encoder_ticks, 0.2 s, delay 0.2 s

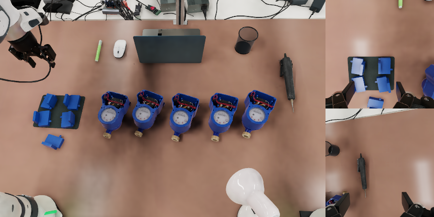R joints -10 8 0 -82 2 96 -3, 620 -617 467, 11 2 -99, -11 -99 -3, 86. L joints -3 -3 1 -126 -1 122 1, 513 517 248, -2 -2 -100, -3 -100 3, 72. Camera 10 8 957, 42 7 -90, 5 -100 -5
1935,2143,2050,1121,2069,3140,2013,86,2019,2016,2064,609,2040,3437,2057,72

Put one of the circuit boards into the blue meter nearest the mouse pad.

1935,2143,2050,1121,2069,3140,2013,86,2012,2054,2054,420,2063,3680,2023,36
